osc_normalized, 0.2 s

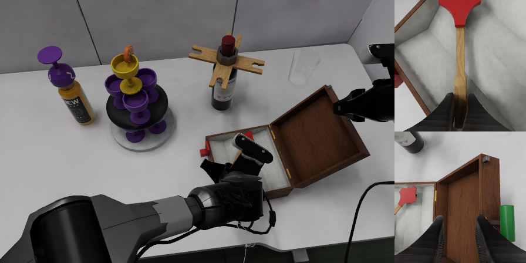R 313 -314 235, 51 22 -83, 13 -98 -17, 27. L 271 -99 56, 50 -5 -87, -53 -80 -27, 11. Camera 17 1 694, 51 -5 -86, -10 -99 0

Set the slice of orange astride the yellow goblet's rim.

[-0.053, -0.145, -0.035, -0.009, 0.041, -0.008, 0.47, 0.000, 0.000, 0.000, 0.000, 0.000, 0.000, 0.78]
